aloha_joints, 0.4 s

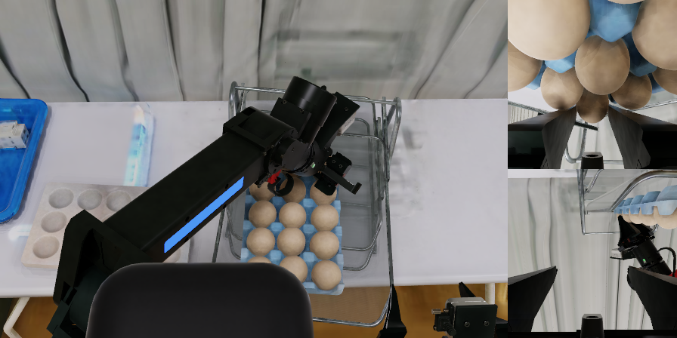R joints 2 4 1 0 1 2, 250 -247 243, 99 2 -12, -2 100 1, 86. L joints -39 141 133 -39 1 6, 492 -146 191, 45 -43 -78, 69 72 0, 38. Camera -7 -5 856, 59 -4 -80, -3 -100 3
[-0.677, 2.466, 2.319, -0.686, 0.017, 0.105, 0.45, 0.043, 0.066, 0.012, 0.000, 0.018, 0.032, 1.00]

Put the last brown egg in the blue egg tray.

[-0.678, 2.460, 2.314, -0.686, 0.016, 0.104, 0.62, 0.043, 0.066, 0.012, 0.000, 0.018, 0.032, 1.00]
